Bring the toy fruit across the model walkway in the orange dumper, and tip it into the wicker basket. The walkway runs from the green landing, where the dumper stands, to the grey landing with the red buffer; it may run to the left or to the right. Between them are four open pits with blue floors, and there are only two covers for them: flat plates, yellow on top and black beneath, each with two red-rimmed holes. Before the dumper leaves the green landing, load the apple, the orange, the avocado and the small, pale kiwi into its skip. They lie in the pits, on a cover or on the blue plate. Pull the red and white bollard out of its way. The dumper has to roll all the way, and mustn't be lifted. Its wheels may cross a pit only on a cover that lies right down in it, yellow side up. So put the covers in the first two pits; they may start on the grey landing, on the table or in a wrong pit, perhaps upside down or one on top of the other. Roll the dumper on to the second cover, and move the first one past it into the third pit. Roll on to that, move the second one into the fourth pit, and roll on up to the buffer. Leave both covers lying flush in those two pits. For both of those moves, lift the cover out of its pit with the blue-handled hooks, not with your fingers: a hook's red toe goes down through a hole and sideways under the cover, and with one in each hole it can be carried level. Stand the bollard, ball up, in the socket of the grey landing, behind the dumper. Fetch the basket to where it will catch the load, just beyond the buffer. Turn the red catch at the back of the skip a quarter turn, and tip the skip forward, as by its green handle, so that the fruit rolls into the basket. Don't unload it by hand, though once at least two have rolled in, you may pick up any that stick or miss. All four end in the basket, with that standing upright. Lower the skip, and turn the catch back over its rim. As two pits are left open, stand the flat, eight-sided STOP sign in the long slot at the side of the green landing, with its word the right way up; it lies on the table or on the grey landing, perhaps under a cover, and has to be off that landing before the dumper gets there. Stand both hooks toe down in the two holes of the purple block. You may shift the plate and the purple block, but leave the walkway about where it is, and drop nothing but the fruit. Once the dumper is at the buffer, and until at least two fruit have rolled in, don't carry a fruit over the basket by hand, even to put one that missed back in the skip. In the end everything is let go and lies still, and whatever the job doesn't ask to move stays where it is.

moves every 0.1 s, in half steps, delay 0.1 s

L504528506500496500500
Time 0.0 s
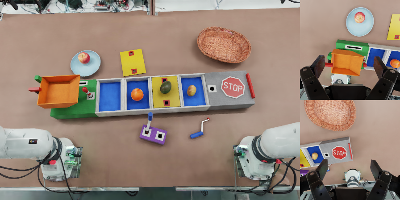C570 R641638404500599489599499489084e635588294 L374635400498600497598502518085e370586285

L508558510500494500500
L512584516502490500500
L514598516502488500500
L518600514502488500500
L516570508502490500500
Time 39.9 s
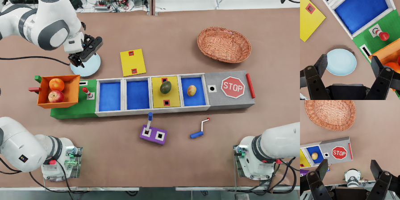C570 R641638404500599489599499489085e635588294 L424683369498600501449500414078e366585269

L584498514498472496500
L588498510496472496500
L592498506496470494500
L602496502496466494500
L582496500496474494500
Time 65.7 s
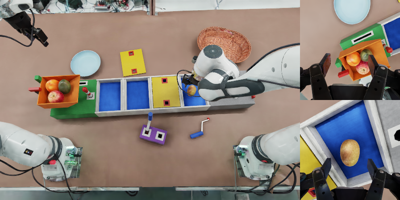C570 R554732351499600498593500464074e618589289 L373661379500600500592500461068e359586260

R506536510
R508526512
R508524512
R510522514
R510520514
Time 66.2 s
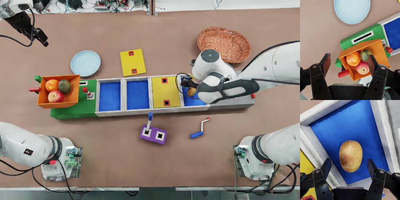C570 R554738351499600498594500465074e616590294 L373661379500600500592500461068e359586260

R510520514
R510520514
R508522514
R508518512
R508512512
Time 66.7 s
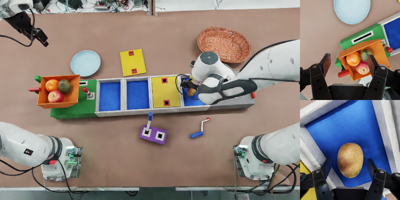C570 R554742351499600498593500464074e615591297 L373661379500600500592500461068e359586260

R508506512
R506500514
R506498514
R506498514
R506498514
R506498514
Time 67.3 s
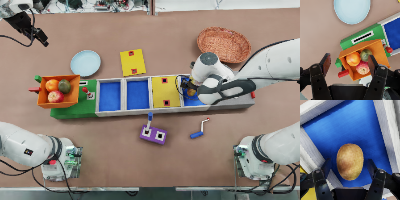C570 R554743351499600498594500465074e615592298 L373661379500600500592500461068e359586260

R506498512
R502498510
R500498506
R498498504
hold
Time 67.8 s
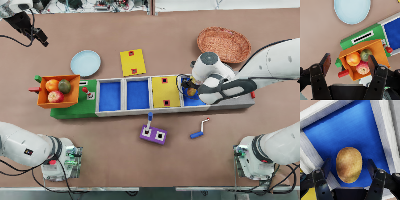C570 R555742353500600499594500465074e615592298 L373661379500600500592500461068e359586260

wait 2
R498500502500500498460
R500500500500500498460
R500500498500500498460
R500502498500500498460
R500502498500500498460
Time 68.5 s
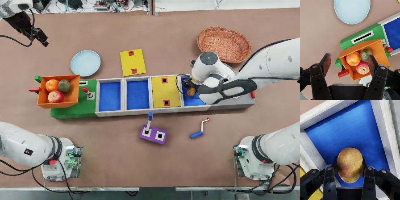C570 R555742353500600500594500465045e615592298 L373661379500600500592500461068e359586260

R500502498498500500460
R500502498498500500460
hold
hold
hold
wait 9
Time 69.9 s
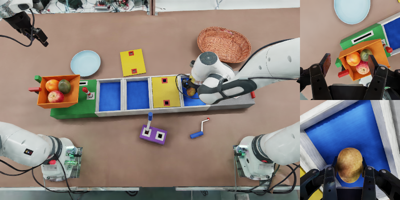C570 R554742353500600500593500464044e615592298 L373661379500600500592500461068e359586260

R502472498
R502442498
R498408498
R494376500504502500490
R464364497510512504490
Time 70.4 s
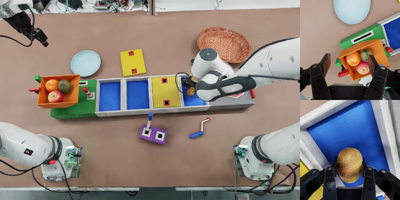C570 R553737353500600496593499464044e615591295 L373661378500600500592500461068e359586260

R436366493512522508490
R416400488512528510490
R408436486510532510490
R408464488508532510490
R434480495506526508490
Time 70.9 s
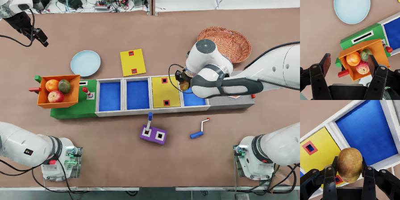C570 R538720352493600501587506452044e617588287 L373661378500600500592500461068e359586260

R428490500506526510490
R418496506506528512490
R402498508506530512490
R418498508506522508490
R414498508506522510490
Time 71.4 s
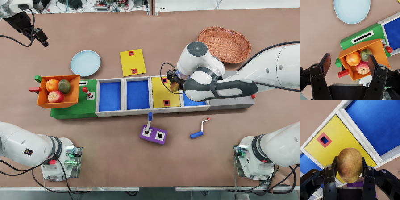C570 R525719350488599502578511439044e614590290 L373661378500600500592500461068e359586260

R410496510508524512490
R400496508508528512490
R418494506508522510490
R414494506506522510490
R410494510506524512490
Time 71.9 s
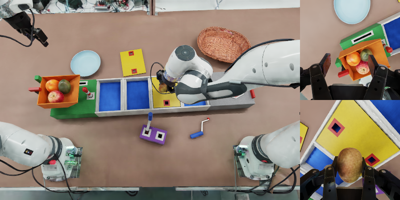C570 R510720349483598504569515429044e608593295 L373661378500600500592500461068e359586260

R400492512506528514490
R418494512506522512490
R414494512506524512490
R408492512506524514490
R398490512506528516490
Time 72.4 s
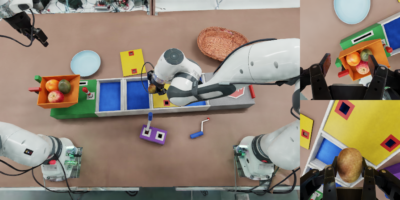C570 R496720348478597507556519420044e602597300 L373661378500600500592500461068e359586260

R414490510506522514490
R412500510506522514490
R410508512506524514490
R416510512506522514490
R428530510506518512490
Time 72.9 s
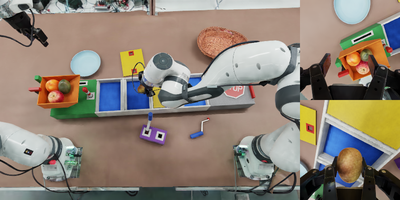C570 R482722348472596510543522412044e594602302 L373661378500600500592500461068e359586260

R444548511506512510490
R462538513506508506490
R474540511506506506490
R480534514506504506490
R482528512508504506490
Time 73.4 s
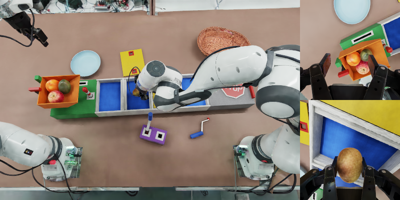C570 R477733348472595511539522411044e587608305 L373661378500600500592500461068e359586260

R484516510506502506490
R484512508506502506490
R482506506506502506490e484508492
R484504508506502506490e484508490
R482500506506502506490
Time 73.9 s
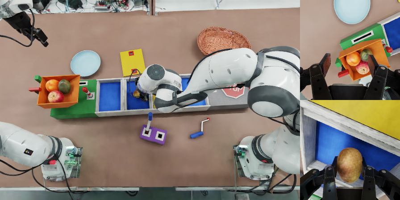C570 R477740349472595512539523411044e584611306 L373661378500600500592500461068e359586260

R482498502504502506490
R482498502502504506490
R482500504502504506490
R484502504502504508490
R484502504502504508490
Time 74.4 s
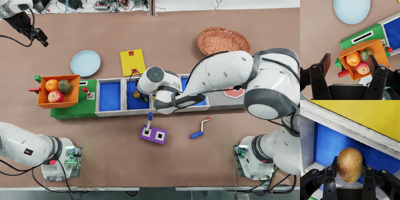C570 R476741349472595513540524411044e583612305 L373661378500600500592500461068e359586260

R486502502502504506490
R488504500502504506490
R488502500500504506490
R488502500500504506490
R488502500500504506490
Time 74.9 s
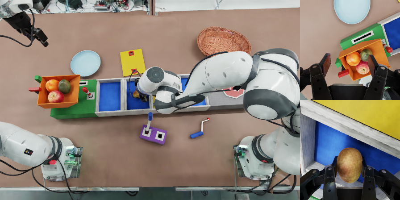C570 R476741349471595514540525412044e582613305 L373661378500600500592500461068e359586260

R488502500500504506490
R488502500500504506490
R488502500500504506490
R490504500
R494504498
R496504498
R498504498
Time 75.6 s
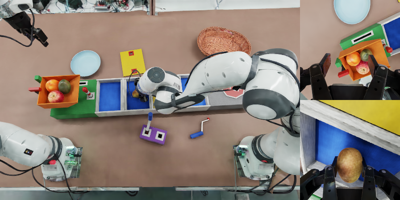C570 R475741349469594514537526411044e582613305 L373661378500600500592500461068e359586260

R498504498
R498504498
R498504498
R498504498
R498504498
R498504498
R498504498
R498504498
R498504498502500498514
R498504498502500498513
R498504498502500498513
R498502498502500500508
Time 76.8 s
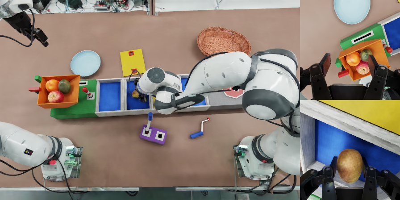C570 R475742349469594514537526411057e582613305 L373661378500600500592500461068e359586260

hold
hold
hold
hold
hold
hold
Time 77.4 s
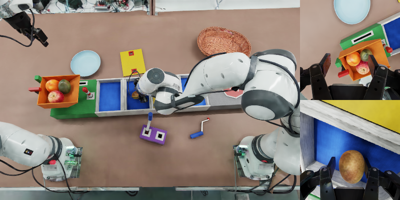C570 R474742349469594515537526411057e581613305 L373661378500600500592500461068e359586260

hold
hold
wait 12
R502470500 L526514493500506500506
R502442500 L550528485500510500506
R502440500 L550528485500510500506
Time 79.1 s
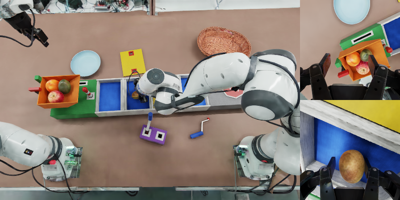C570 R474741349469594515537527411057e582613305 L375663378499600500592501460074e359586260

R508420500 L562534481500512498500
R514408498498498498500 L573538478500514498500
R520400498 L583542474500516498500
R522414496 L569534478500512498500
R538418497494496496500 L571534478500512496500
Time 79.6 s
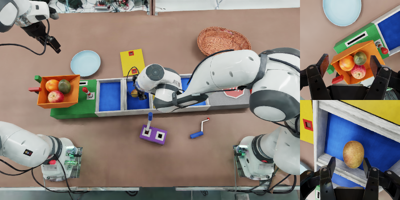C570 R474730351469593517536528411057e586608303 L386670375498600501587502450074e360586259

R554422497494496496500 L575536478500510496500
R566420497494494494500 L583540474500512496500
R560430495496494496500 L569532478498510498500
R572434494496492496500 L571534478498510498500
R584440494494492494500 L575536478498510498500
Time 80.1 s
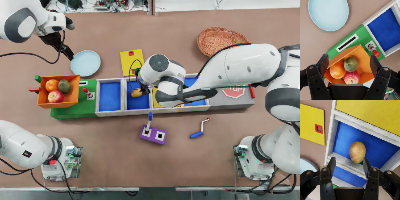C570 R480720354471594516537527411057e593602301 L398677371499600501582501442074e360586259

R598442496494490494500 L585544478498510498500
R584450496494492494500 L570538482498508498500
R588448496496492496500 L574542484498508500500
R590450496496492494500 L578544486496508500500
R598448496494490494500 L588550486496508500500
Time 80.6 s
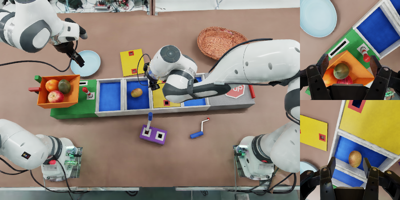C570 R493714357473595514540524412057e602596298 L410683366500600502576501435074e361586260

R584454494496492496500 L574544492496506500500
R586450494496492496500 L578548492496506500500
R590450494496490496500 L580550490496508500500
R596450494496490494500 L590554486496510500500
R582454494496490496500 L576546488494506502500
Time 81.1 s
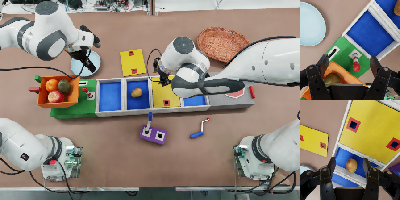C570 R507709360476596512543522412057e609592293 L423690362501600503570501428074e364585264

R584452494496492496500 L578548488494506502500
R586452494496490496500 L582550488494508502500
R596450496496490496500 L592554486496510500500
R580456496498492498500 L578546490496508500500
R584454496498492498500 L582548490496508500500
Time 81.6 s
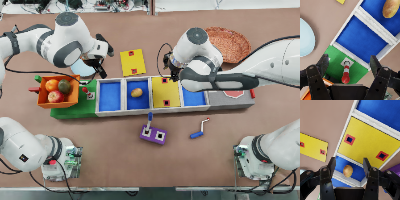C570 R520703363480597511546519413057e616589287 L435697358501600502563502422074e368585269

R586454494496490498500 L584550488494508502500
R594450496496490496500 L594554486494510502500
R578454496496492498500 L582546490494506502500
R580454496496492500500 L586548492496506502500
R582454494496490500500 L590550492496508502500
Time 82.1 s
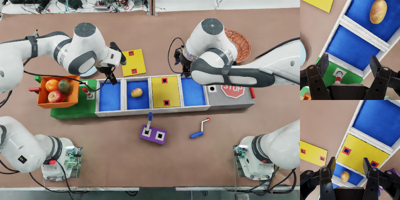C570 R534698366483598510548517414057e623587281 L447704355500600502556502417074e375585274

R590452494496490498500 L598554488496510502500
R574456492496490500500 L584548490494506502500
R574454492496490500500 L586550490494506502500
R576454492496490500500 L588554490496508502500
R586452494496490500500 L598558486496510502500
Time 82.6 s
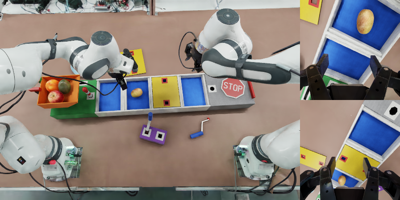C570 R547693369486599508551514415057e628586276 L459711352501600502549501413074e382587280

R570458492496490502500 L582550488496508502500
R574456492496490502500 L578548490496506502500
R578456492496488500500 L572546494496504502500
R586452494496488500500 L572546494498506502500
R568458492498490500500 L558538497
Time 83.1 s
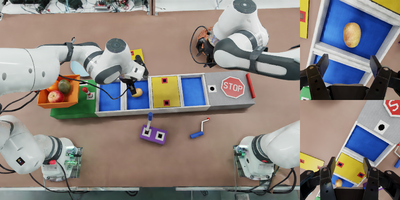C570 R561688372489599506553511416057e632585272 L471717348502600501542500409074e389589285

R572458494498490500500 L544530501
R576456494498488498500 L528524507
R588454498498486498500 L520518508498496504500
R572460496500488498500 L516516508498496504500
R574456498500488498500 L516516506498496504500
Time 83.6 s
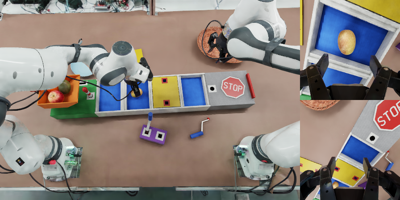C570 R575683374490599504555509417057e636585268 L474719347502600501540500408074e392590288

R576454498500488496500 L516516506498496504500
R586450502498486496500 L514516506498496506500
R568454500500488498500 L514516506498496506500
R570450504500488498500 L514516506498496506500
R572448504500488496500 L514518506498496506500
